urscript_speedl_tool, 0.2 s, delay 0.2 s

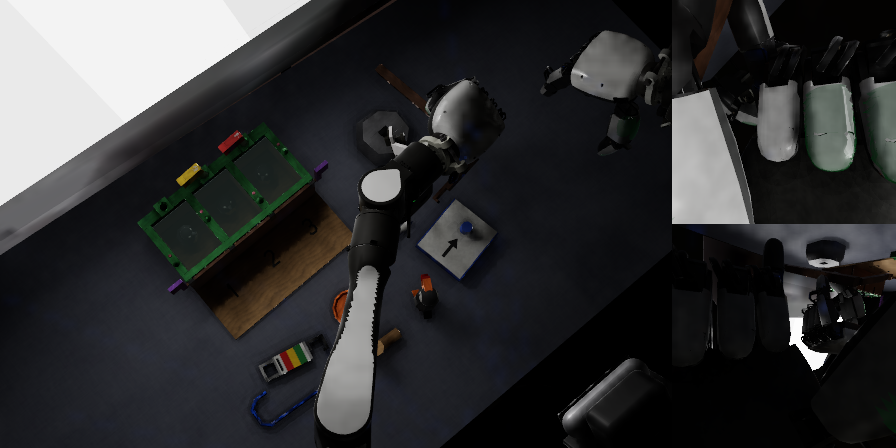R 357 1129 423, -43 82 -37, 64 -1 -77, 95, tips 25 134 70, 27 12 78, 19 75 5, 35 73 -7, 50 72 -24. L 173 1136 404, 38 92 6, 64 -31 70, 13, tips 39 -97 64, 37 -58 67, 19 -76 8, 34 -74 -5, 46 -74 -24. Camera 1218, 0 97 22, 100 0 0

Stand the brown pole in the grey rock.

speedl(in_tool([0.000, 0.000, 0.000, 0.00, 0.00, 0.00]), a=5) # right
rq_move(0) # right
set_thumb([0.000, 0.000, 0.000]) # right
set_index([0.000, 0.000, 0.000]) # right
set_middle([0.000, 0.000, 0.000]) # right
set_ring([0.000, 0.000, 0.000]) # right
set_little([0.000, 0.000, 0.000]) # right
speedl(in_tool([0.003, 0.014, -0.077, -0.43, -0.34, -0.45]), a=5) # left
rq_move(255) # left
set_thumb([0.000, 0.000, 0.000]) # left
set_index([0.000, 0.000, 0.000]) # left
set_middle([0.000, 0.000, 0.000]) # left
set_ring([0.000, 0.000, 0.000]) # left
set_little([0.000, 0.000, 0.000]) # left
